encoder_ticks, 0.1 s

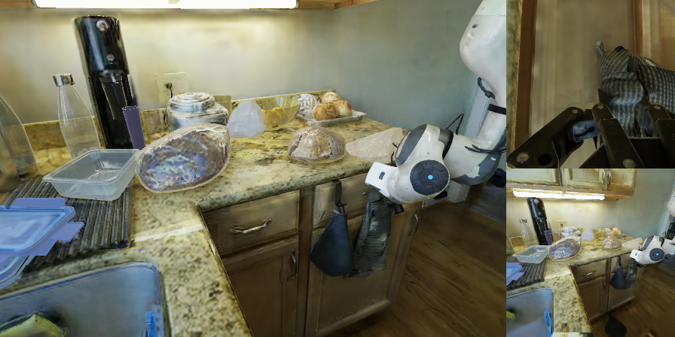R joints -15 38 22 -131 -123 123 47, 559 -58 -117, 56 -59 -58, -64 13 -76, 29. Camera 154 696 334, 76 -49 -42, -56 -83 -4
1872,2481,2293,562,653,3447,2588,29

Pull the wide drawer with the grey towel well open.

1873,2436,2310,469,682,3446,2604,0
